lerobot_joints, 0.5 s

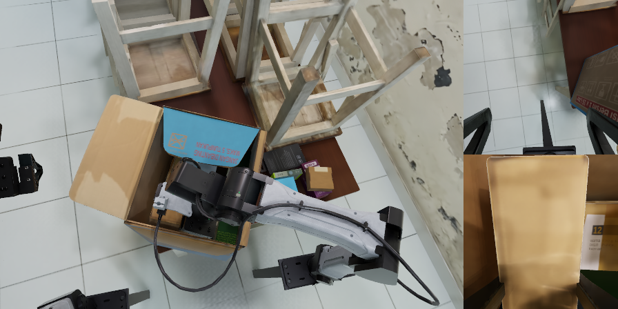R joints 61 94 89 -64 -8 -7, 160 27 383, 4 37 -93, 94 -34 -10, 46. L joints 12 78 98 -85 7 11, 275 349 492, 45 -2 -89, -1 -100 2, 98. Camera 30 25 1062, 36 -16 -92, -18 -98 11
{"right_j1.pos": 60.7, "right_j2.pos": 94.1, "right_j3.pos": 88.6, "right_j4.pos": -64.2, "right_j5.pos": -8.5, "right_j6.pos": -7.0, "right_grip.pos": 47, "left_j1.pos": 11.9, "left_j2.pos": 77.8, "left_j3.pos": 98.2, "left_j4.pos": -84.8, "left_j5.pos": 6.5, "left_j6.pos": 11.0, "left_grip.pos": 100}

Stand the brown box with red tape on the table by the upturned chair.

{"right_j1.pos": 62.5, "right_j2.pos": 84.5, "right_j3.pos": 104.3, "right_j4.pos": -79.1, "right_j5.pos": -6.3, "right_j6.pos": -3.0, "right_grip.pos": 35, "left_j1.pos": 11.9, "left_j2.pos": 77.8, "left_j3.pos": 98.2, "left_j4.pos": -84.8, "left_j5.pos": 6.5, "left_j6.pos": 11.0, "left_grip.pos": 100}
